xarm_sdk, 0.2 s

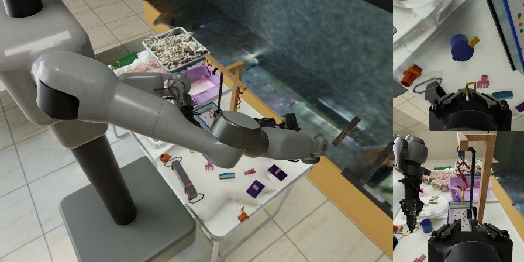R 559 -215 236, 2 87 -49, 100 -2 0, 19. L 368 -107 79, -8 -46 -89, 87 -46 16, 7. Camera -15 -706 1059, 35 53 -77, 83 -55 0
right.set_servo_cartesian([558.7, -215.1, 236.0, 179.7, -60.7, 89.2])
right.set_gripper_position(178)
left.set_servo_cartesian([367.9, -106.6, 78.9, 170.0, 25.8, 57.5])
left.set_gripper_position(70)

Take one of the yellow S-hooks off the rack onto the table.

right.set_servo_cartesian([558.6, -215.3, 236.0, 179.7, -60.6, 89.3])
right.set_gripper_position(172)
left.set_servo_cartesian([351.3, -118.4, 42.9, 177.5, 30.5, 62.6])
left.set_gripper_position(0)
